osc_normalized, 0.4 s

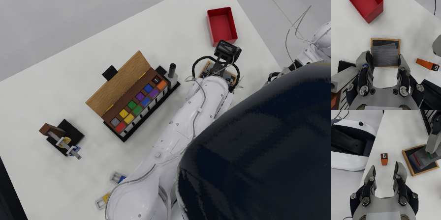R 268 -314 92, -13 82 -56, 99 16 0, 48. L 407 -231 102, 27 -51 -82, -87 -49 1, 63. Camera 260 71 1023, 16 -10 -98, -54 -84 0

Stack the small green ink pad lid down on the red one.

[-0.006, 0.053, -0.033, 0.064, 0.012, 0.024, 0.14, 0.008, -0.006, -0.058, 0.000, 0.000, 0.000, 0.59]
